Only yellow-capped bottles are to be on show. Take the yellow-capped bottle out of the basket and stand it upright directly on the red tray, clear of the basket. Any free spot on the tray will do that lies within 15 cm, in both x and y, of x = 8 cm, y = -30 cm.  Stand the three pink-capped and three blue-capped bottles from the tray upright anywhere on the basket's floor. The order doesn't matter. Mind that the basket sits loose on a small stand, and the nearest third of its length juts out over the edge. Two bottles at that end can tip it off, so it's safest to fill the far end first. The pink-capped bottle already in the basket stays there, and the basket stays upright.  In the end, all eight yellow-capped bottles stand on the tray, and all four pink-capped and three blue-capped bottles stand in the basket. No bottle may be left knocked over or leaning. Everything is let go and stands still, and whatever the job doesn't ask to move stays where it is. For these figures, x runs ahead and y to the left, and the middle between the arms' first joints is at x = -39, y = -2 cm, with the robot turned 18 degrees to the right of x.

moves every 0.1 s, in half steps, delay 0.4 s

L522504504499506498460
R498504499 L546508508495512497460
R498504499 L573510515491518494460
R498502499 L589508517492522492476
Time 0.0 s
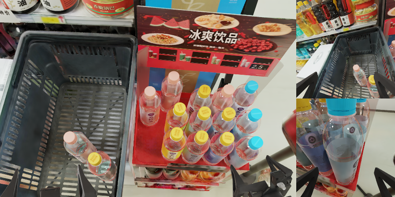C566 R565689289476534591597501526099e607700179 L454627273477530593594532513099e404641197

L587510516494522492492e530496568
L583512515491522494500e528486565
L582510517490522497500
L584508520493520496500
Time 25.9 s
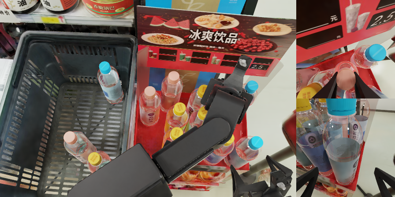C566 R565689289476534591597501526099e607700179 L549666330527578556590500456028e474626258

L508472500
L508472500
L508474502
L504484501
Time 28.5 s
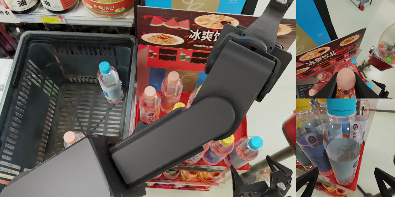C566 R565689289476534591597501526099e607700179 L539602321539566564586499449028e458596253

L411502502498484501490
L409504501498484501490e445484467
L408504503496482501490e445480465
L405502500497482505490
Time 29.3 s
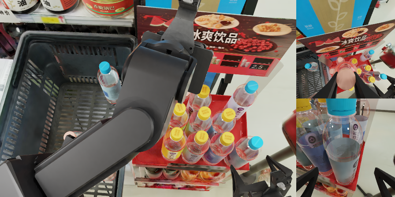C566 R565689289476534591597501526099e607700179 L510603320526571566594497466028e439594244

L407504501496482501490e457480460
L405500500497482503490
L407500501498482501490
L405506500496480501490
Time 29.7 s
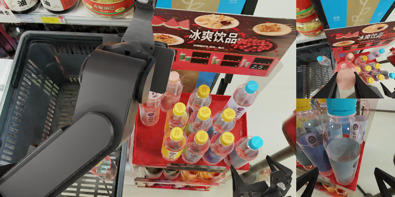C566 R565689289476534591597501526099e607700179 L495604319521572566597496474028e431593238

L405508500496480501490
L403508500496482501490e467486460
L411524502498482501490e468494463
L415540503498482501490
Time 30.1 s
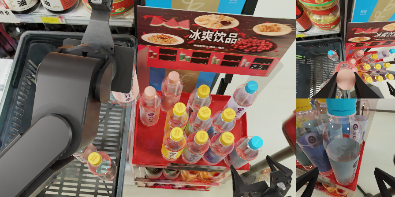C566 R565689289476534591597501526099e607700179 L480605318514574565599496483028e424591232

L443564504498488501490
L467588502496492501490
L482596499495496503490
L486592496
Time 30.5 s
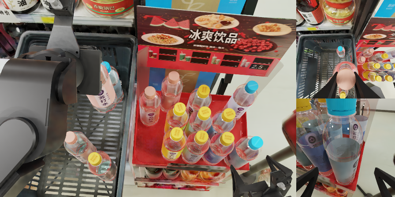C566 R565689289476534591597501526099e607700179 L468607317508575566600496492028e420592227

L482584499
L480582499
L482588497
L484588498
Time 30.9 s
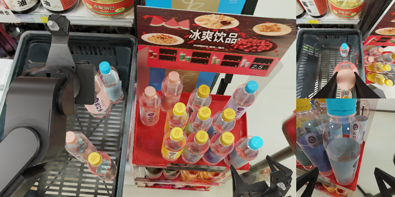C566 R565689289476534591597501526099e607700179 L466623318507576565600496493028e417599227

L484588498
L482586497
L483586495
L483586495
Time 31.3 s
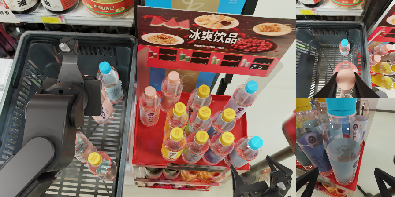C566 R565689289476534591597501526099e607700179 L466637318507576565600496494028e417607227

L483584495
L482576497e498552493
L482558497e498542493
L485548500
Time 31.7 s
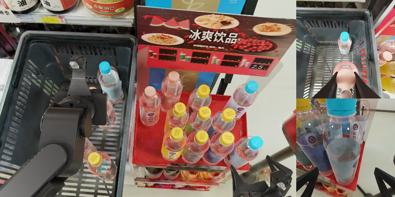C566 R565689289476534591597501526099e607700179 L466652319507576565600496494028e417615228

L484536504
L484536504
L485536502
L489532501
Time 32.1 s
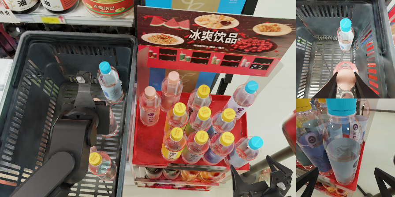C566 R565689289476534591597501526099e607700179 L466663317507576564600496494028e417622227

L489528503
L491528504
L491530502
L494530500
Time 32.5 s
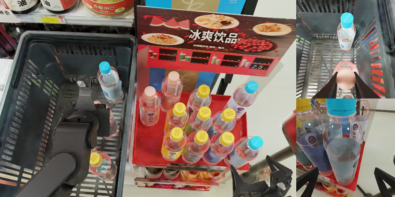C566 R565689289476534591597501526099e607700179 L466667318507576565600496495028e417625227

L494526500
L493520502
L493516502
L493514502
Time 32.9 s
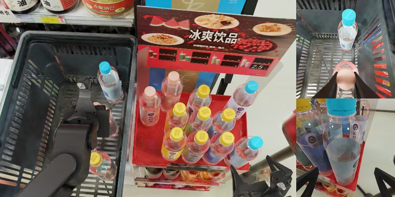C566 R565689289476534591597501526099e607700179 L465670318506576565600496495028e417626227

L493514502
L495514503
L495514503
L496512499
L494512498
L496512499
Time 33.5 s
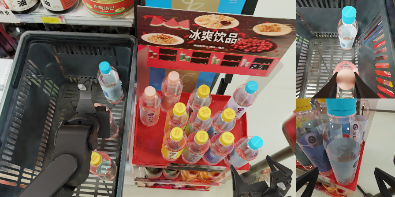C566 R565689289476534591597501526099e607700179 L465671318506576565600496495028e417627227

L496508499
L496506499
L496506499
L496506499
L496506499
L497506497
L497506497
L497506497
L497504497
L499504498
L499506498
L499504498
L499504498500500500514
L499504498500500500513
L501504498498500499512
L502496501
L501492502
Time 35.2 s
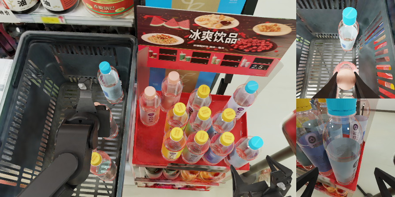C566 R565689289476534591597501526099e607700179 L465671319505576565600497495028e417627227

L501492502
L501494502
L500474494
L498456485
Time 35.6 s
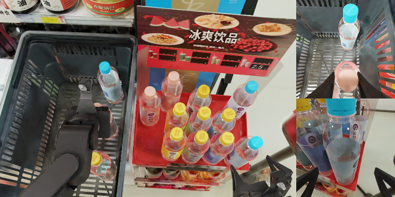C566 R565689289476534591597501526099e607700179 L465672318505576565600497496039e417627227

L501430480502498501500
L504406478504496499500
L523388483504494499500
L538384483500490500500
L565404496502492501500
L594428506501498502500
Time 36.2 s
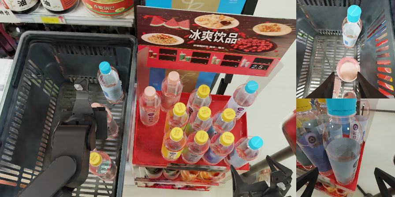C566 R565689289476534591597501526099e607700179 L463664315502578563600498500039e417622227

L601464508499502502500
L590478511499498504500e565482558
L583486515499496502500
L585492522500496500500
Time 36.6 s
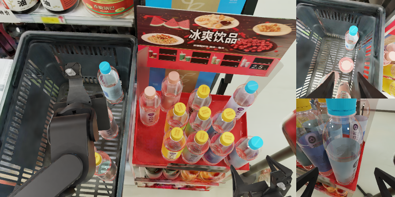C566 R565689289476534591597501526099e607700179 L470646314495579561599497512039e421612232

L579504523498494501500
L572508525499494504500
L547504518
L533510517499496502500
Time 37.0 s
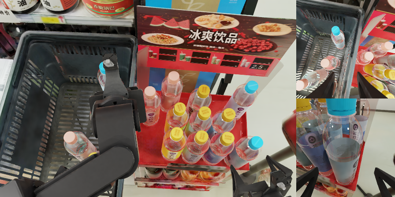C566 R565689289476534591597501526099e607700179 L486645316492580559599497517039e434609243

L522518518500492500500
L533524517499494502500
L533524509
L519524507499500502500
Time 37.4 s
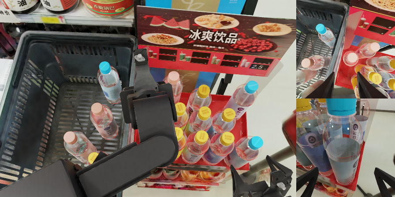C566 R565689289476534591597501526099e607700179 L495647319489582557598499521039e445609250

L509522506500498500500
L509520504
L514518504498500499500
L514514504
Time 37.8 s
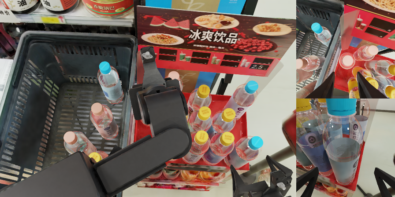C566 R565689289476534591597501526099e607700179 L499651322486582556597499524039e450611252

L513512505
L514512504500500500500
L512512501
L512504501
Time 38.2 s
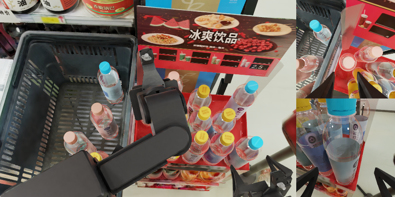C566 R565689289476534591597501526099e607700179 L498654323485582555596500527039e451613253

L510502501
L510502501
L511500499
L511500499
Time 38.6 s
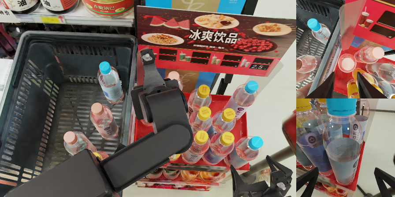C566 R565689289476534591597501526099e607700179 L499656324485583554596500527039e452614253

L511500499
L511500499
L509500498
L504500499
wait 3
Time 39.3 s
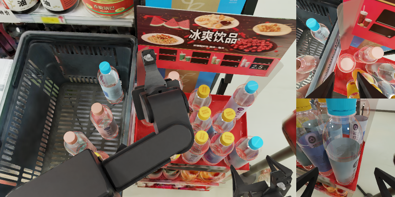C566 R565689289476534591597501526099e607700179 L499656324485582555596500527039e453614254

hold
L500518506
L500538515
L498554516
L491554518
L488528513
L489518512
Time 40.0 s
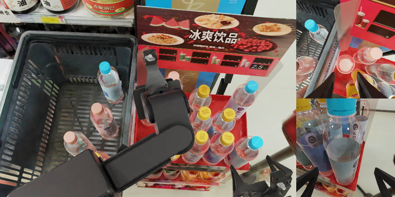C566 R565689289476534591597501526099e607700179 L500659325486582556597499525039e453617254

L495512513
L496512509
L495510503
L495502503
